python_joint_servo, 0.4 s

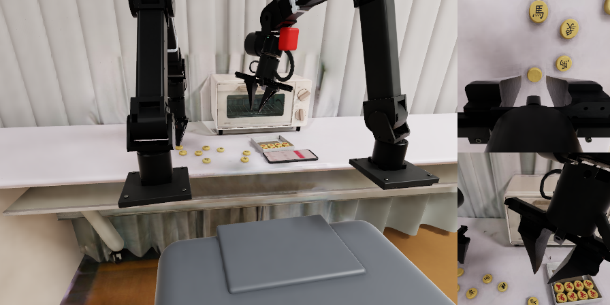R joints 30 105 81 -61 -17 62, 278 -19 160, -11 28 -95, 52 83 18, 22. L joints -7 124 78 -42 -1 -85, 382 213 29, 0 0 -100, -99 16 0, 39. Camera -470 174 352, 91 -14 -40, -15 -99 0
right.servo_j([0.523, 1.841, 1.410, -1.064, -0.300, 1.075])
right.gripper.move(0.022)
left.servo_j([-0.129, 2.160, 1.365, -0.729, -0.025, -1.491])
left.gripper.move(0.039)

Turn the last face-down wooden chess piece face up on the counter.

right.gripper.move(0.023)
left.servo_j([-0.130, 2.189, 1.353, -0.692, -0.023, -1.487])
left.gripper.move(0.040)
